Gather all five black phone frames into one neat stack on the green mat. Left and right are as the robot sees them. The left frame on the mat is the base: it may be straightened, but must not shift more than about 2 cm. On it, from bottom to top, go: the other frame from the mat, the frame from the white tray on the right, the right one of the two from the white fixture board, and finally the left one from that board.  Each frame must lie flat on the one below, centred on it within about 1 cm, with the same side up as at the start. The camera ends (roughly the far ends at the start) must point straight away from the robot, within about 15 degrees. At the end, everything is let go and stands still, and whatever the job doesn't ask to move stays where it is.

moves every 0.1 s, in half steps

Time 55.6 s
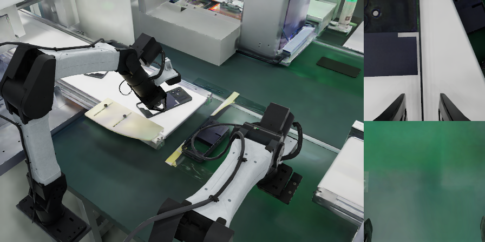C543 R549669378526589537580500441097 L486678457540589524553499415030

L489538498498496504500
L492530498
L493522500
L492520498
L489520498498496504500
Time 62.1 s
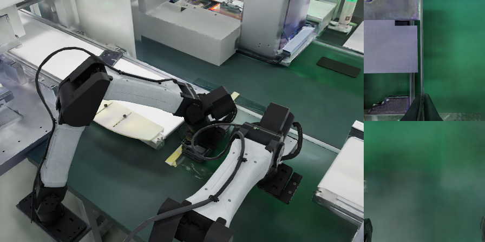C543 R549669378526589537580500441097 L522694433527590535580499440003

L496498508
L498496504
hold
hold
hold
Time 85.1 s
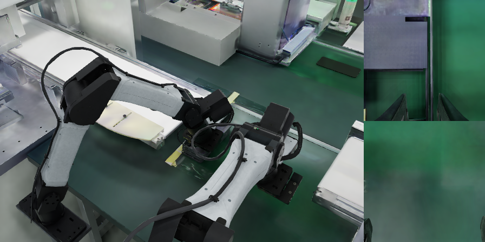C543 R549669378526589537580500441097 L522701439527589537580500441029

L501500497
hold
hold
L499476498
L500452500
L503414498
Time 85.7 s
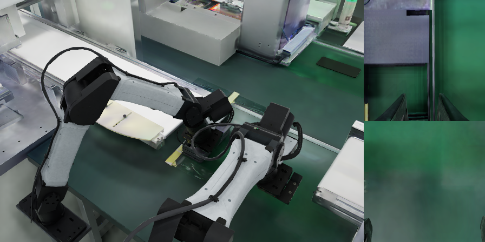C543 R549669378526589537580500441097 L521701438525590536580502441029

L508382497
L493368486504500495535
L473362475504498495535
L460374469504498495540
L459386472504498495535
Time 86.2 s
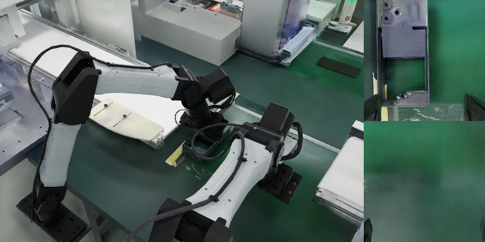C543 R549669378526589537580500441097 L520683436525590536580501440074

L470418484502496496523
L481444494502496496507
L492460498504496495500
L494466499505496494500
L498464501504496492500
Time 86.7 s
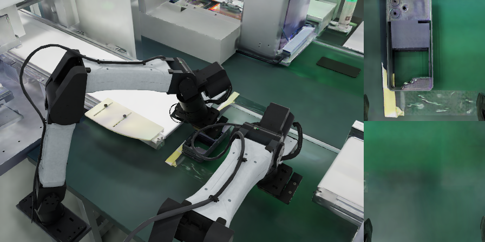C543 R549669378526589537580500441097 L516678434524591535580502440097

L498464501504496492500
L499466503504496492500
L502470503505498494500
L504480502504498495500
L503492501
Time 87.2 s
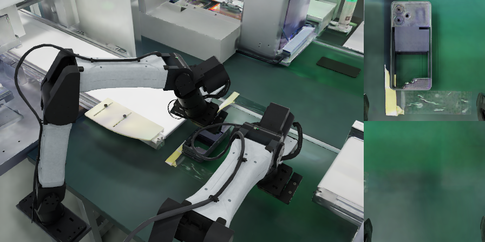C543 R549669378526589537580500441097 L516673434527589537581501441097

hold
hold
hold
hold
hold
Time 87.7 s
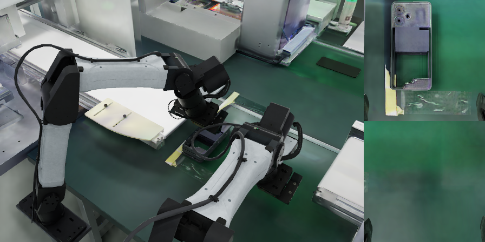C543 R549669378526589537580500441097 L516673434527589537581501441097

hold
hold
hold
hold
hold
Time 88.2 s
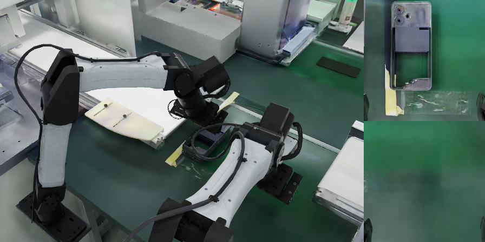C543 R549669378526589537580500441097 L516673434527589537581501441097

hold
hold
hold
hold
hold
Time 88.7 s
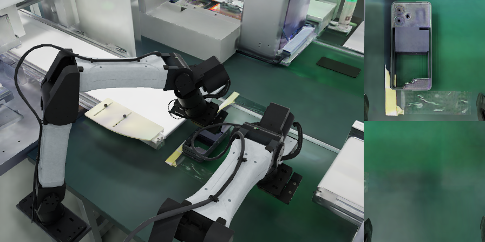C543 R549669378526589537580500441097 L516673434527589537581501441097

done
